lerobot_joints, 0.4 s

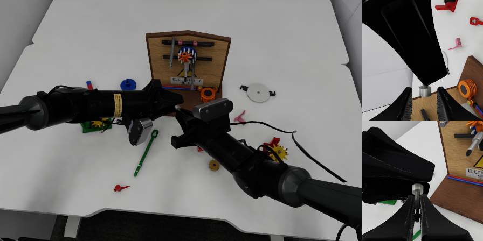R joints 41 93 -36 -6 -34 20, 322 -13 196, 67 67 -32, 60 -74 -30, 4. L joints -23 99 -54 75 -41 44, 348 5 202, 36 -85 -38, -9 37 -92, 23. Camera 16 -43 702, 50 5 -87, 10 -99 0
{"right_j1.pos": 41.0, "right_j2.pos": 93.4, "right_j3.pos": -36.3, "right_j4.pos": -5.6, "right_j5.pos": -34.3, "right_j6.pos": 19.9, "right_grip.pos": 4, "left_j1.pos": -23.1, "left_j2.pos": 99.4, "left_j3.pos": -53.9, "left_j4.pos": 75.1, "left_j5.pos": -41.0, "left_j6.pos": 43.6, "left_grip.pos": 23}

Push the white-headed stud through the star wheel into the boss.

{"right_j1.pos": 41.0, "right_j2.pos": 93.4, "right_j3.pos": -36.3, "right_j4.pos": -5.6, "right_j5.pos": -34.3, "right_j6.pos": 19.9, "right_grip.pos": 0, "left_j1.pos": -23.1, "left_j2.pos": 99.0, "left_j3.pos": -53.8, "left_j4.pos": 75.6, "left_j5.pos": -41.1, "left_j6.pos": 43.0, "left_grip.pos": 20}
